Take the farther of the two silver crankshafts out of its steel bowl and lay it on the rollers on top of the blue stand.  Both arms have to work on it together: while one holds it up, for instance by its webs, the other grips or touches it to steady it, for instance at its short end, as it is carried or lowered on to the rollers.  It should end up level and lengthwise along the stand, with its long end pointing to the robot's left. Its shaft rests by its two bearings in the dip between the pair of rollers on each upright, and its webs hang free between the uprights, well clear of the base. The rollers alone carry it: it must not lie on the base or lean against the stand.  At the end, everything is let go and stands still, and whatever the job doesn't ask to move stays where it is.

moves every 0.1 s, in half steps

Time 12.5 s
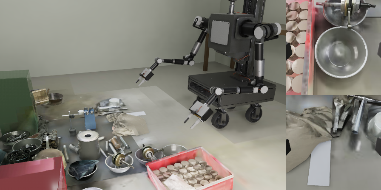C520 R485680826431569477469500595082e618638878 L572689629433569473463501593082e708640676 E500543

B504497499
R501502492 L498496493 B509495500
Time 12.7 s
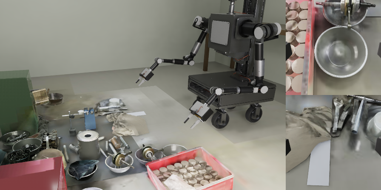C520 R485680827431569478469500595082e618638878 L572689629433569473463501593082e708640676 E500543

R501502492 L498498493 B513493500
R500500494 B516491500
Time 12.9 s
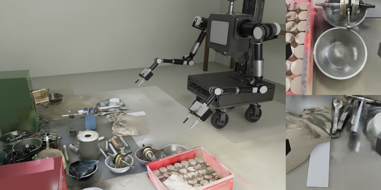C520 R483680827431569478469500595082e616638878 L571689629433569473463501593082e707640676 E500543

R500500494 B516490500
R500500494 L499498497 B516489500
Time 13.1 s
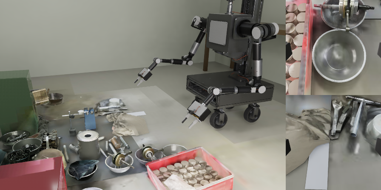C520 R481680827431569478469500595082e614638879 L568689629433569473463501593082e704640676 E500543

B516489500
B517489500
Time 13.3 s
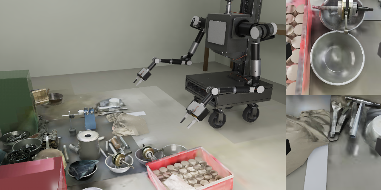C520 R478680828431569477469500595082e612638879 L566689630433569473463501593082e702640677 E500543

B517489500
B517489500
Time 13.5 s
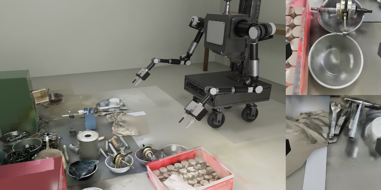C520 R476680828431569477469500595082e609638879 L563689630433569473463501593082e699640677 E500543

B517489500
B517490500
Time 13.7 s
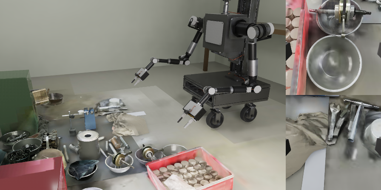C520 R473680828431569477469500595082e607638880 L561689631433569473463501593082e697640678 E500543

B516490500
B516490500
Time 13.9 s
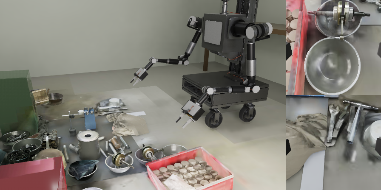C520 R472680829431569477469500595082e605638880 L559689631433569473463501593082e695640678 E500543

B516490500
B517489500
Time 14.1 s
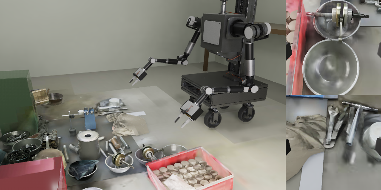C520 R469680829431569477469500595082e602638881 L556689631433569473463501593082e692640678 E500543

B517489500
B517489500
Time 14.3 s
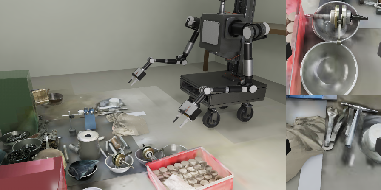C520 R466680830431569477469500595082e600638881 L554689632433569473463501593082e690640679 E500543

B517489500
B516490500
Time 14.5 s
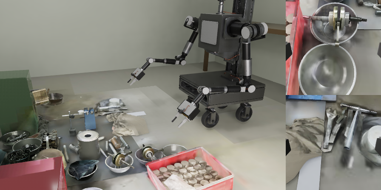C520 R464680830431569477469500595082e598638882 L552689632433569473463501593082e687640679 E500543

B516490500
B516490500
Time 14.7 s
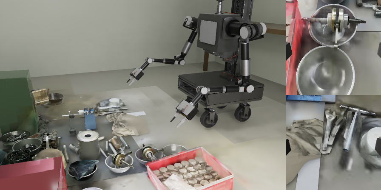C520 R462680831431569477469500595082e595638882 L549689633433569473463501593082e685640680 E500543

B517489500
B517489500
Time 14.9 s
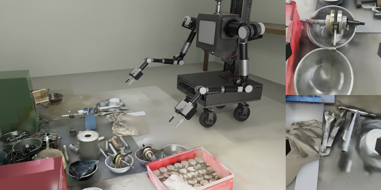C520 R459680831431569477469500595082e593638883 L547689633433569473463501593082e683640680 E500543

B517489500
B517489500
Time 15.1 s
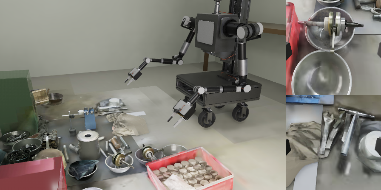C520 R457680831431569477469500595082e591638883 L545689634433569473463501593082e681640681 E500543

B517489500
B517490500
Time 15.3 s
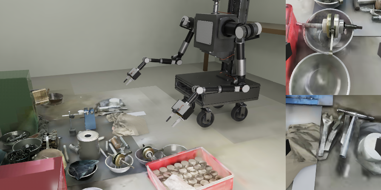C520 R454680832431569477469500595082e588638884 L542689634433569473463501593082e678640681 E500543

B517490500
B516490500
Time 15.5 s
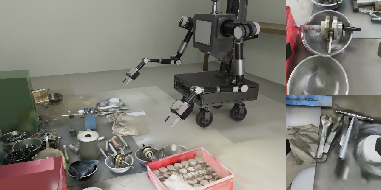C520 R452680832431569477469500595082e586638884 L540689635433569473463501593082e676640682 E500543

B516489500
B516489500
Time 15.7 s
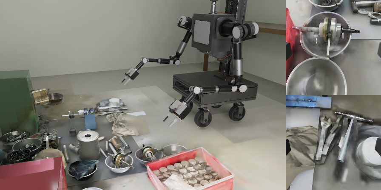C520 R450680833431569477469500595082e583638884 L537689635433569473463501593082e673640682 E500543

B517489500
B517489500
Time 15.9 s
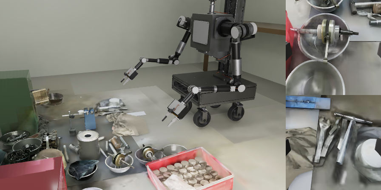C520 R448680833431569477469500595082e582638885 L536689636433569473463501593082e671640683 E500543

B517490500
B517490500
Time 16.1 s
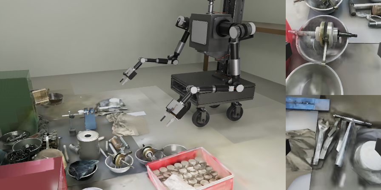C520 R445680834431569477469500595082e578638885 L532689636433569473463501593082e668640683 E500543

B516490500
B516489500
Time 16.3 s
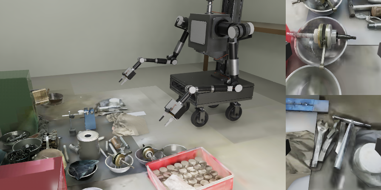C520 R443680834431569477469500595082e576638886 L530689636433569473463501593082e666640683 E500543

B516489500
B517489500
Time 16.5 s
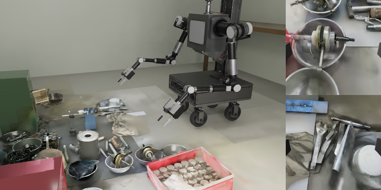C520 R440680835431569477469500595082e574638886 L528689637433569473463501593082e664640684 E500543

B517489500
B517489500
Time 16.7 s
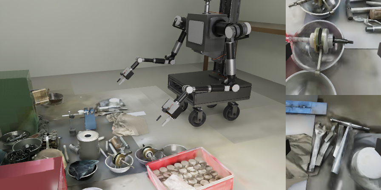C520 R438680835431569477469500595082e571638887 L525689637433569473463501593082e661640684 E500543

B517490500
B517490500
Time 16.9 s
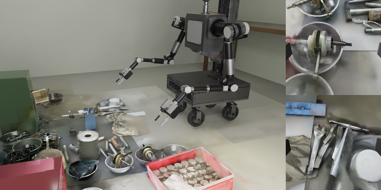C520 R436680836431569477469500595082e570638887 L524689638433569473463501593082e659640685 E500543

B516490500
B516489500
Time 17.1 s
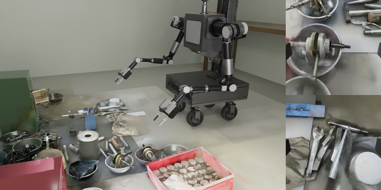C520 R434680836431569477469500595082e567638887 L521689638433569473463501593082e657640685 E500543

B516489500
B517489500
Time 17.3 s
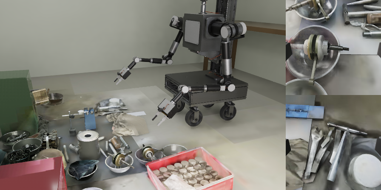C520 R431680837431569477469500595082e564638888 L518689639433569473463501593082e654640686 E500543

B517489500
B517490500
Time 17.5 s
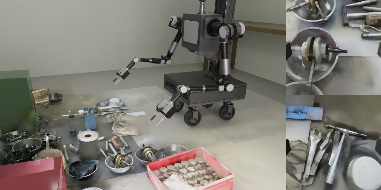C520 R428680837431569477469500595082e562638889 L516689639433569473463501593082e652640686 E500543

B517490500
B516490500
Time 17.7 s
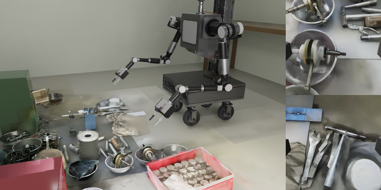C520 R426680837431569477469500595082e559638889 L513689640433569473463501593082e649640687 E500543

B516489500
B516489500
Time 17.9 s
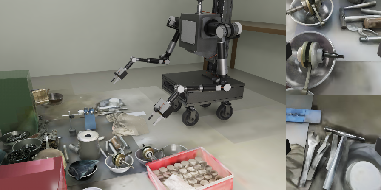C520 R424680838431569477469500595082e557638889 L511689640433569473463501593082e647640687 E500543

B517489500
B517489500
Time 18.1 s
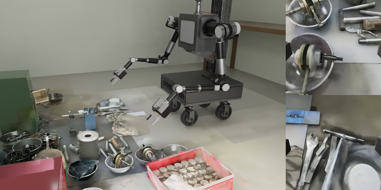C520 R421680838431569477469500595082e555638890 L509689641433569473463501593082e645640688 E500543

B517490500
B517490500
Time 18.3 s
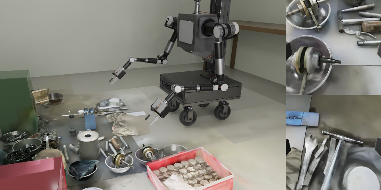C520 R419680839431569477469500595082e552638890 L506689641433569473463501593082e642640688 E500543

B517490500
B517489500
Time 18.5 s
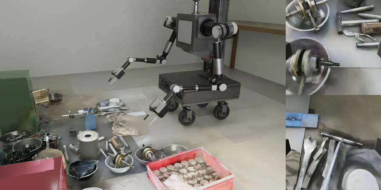C520 R417680839431569477469500595082e551638891 L505689641433569473463501593082e640640688 E500543

B516489500
B516489500
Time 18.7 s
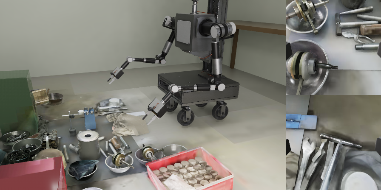C520 R414680840431569477469500595082e548638891 L502689642433569473463501593082e637640689 E500543

B516489500
B517490500
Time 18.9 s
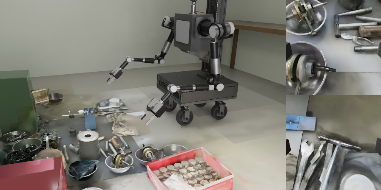C520 R412680840431569477469500595082e545638892 L499689643433569473463501593082e635640690 E500543

B517490500
B517490500
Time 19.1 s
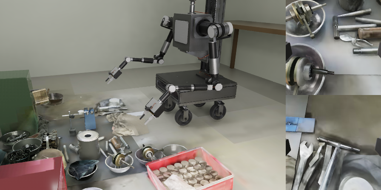C520 R409680841431569477469500595082e543638892 L497689643433569473463501593082e633640690 E500543

B517489500
B516489500
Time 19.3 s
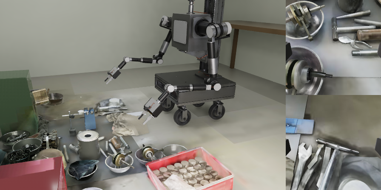C520 R407680841431569477469500595082e541638892 L495689643433569473463501593082e631640690 E500543

B516489500
B516489500
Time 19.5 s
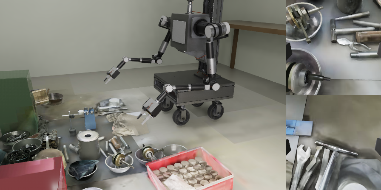C520 R405680842431569477469500595082e538638893 L492689644433569473463501593082e628640691 E500543

B517490500
B517490500
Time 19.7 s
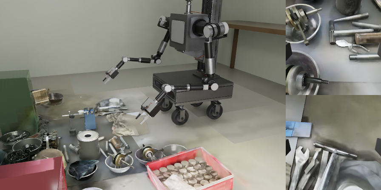C520 R402680842431569477469500595082e536638894 L490689644433569473463501593082e626640691 E500543

B517490500
B517489500
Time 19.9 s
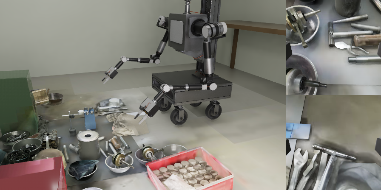C520 R400680842431569477469500595082e534638894 L488689645433569473463501593082e624640692 E500543

B517489500
B517489500
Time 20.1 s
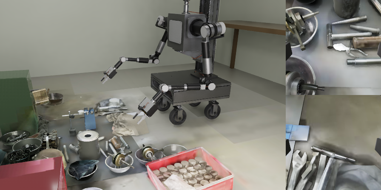C520 R398680843431569477469500595082e532638894 L486689645433569473463501593082e621640692 E500543

B517489500
B516489500
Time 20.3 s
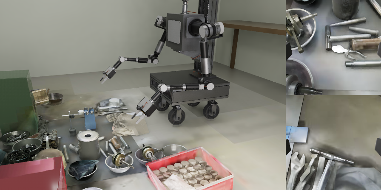C520 R395680843431569477469500595082e529638895 L482689646433569473463501593082e618640693 E500543

B516490500
B516490500
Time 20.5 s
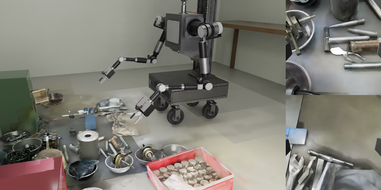C520 R393680844431569477469500595082e526638895 L480689646433569473463501593082e616640693 E500543

B517490500
B517489500
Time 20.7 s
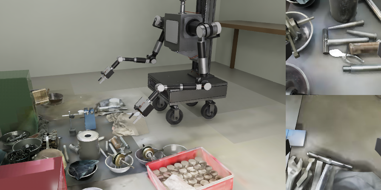C520 R390680844431569477469500595082e524638896 L478689647433569473463501593082e614640694 E500543

B517489500
B517489500
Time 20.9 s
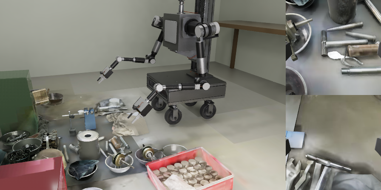C520 R388680845431569477469500595082e521638896 L475689647433569473463501593082e611640694 E500543

B516489500
B516490500
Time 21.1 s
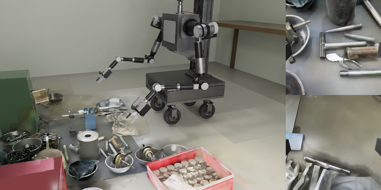C520 R385680845431569477469500595082e519638897 L473689648433569473463501593082e609640695 E500543

B516490500
B517490500
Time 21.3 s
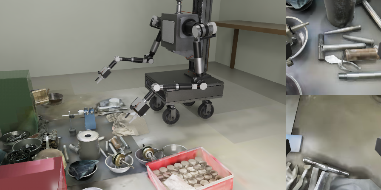C520 R383680846431569477469500595082e517638897 L471689648433569473463501593082e607640695 E500543

B517489500
B517489500
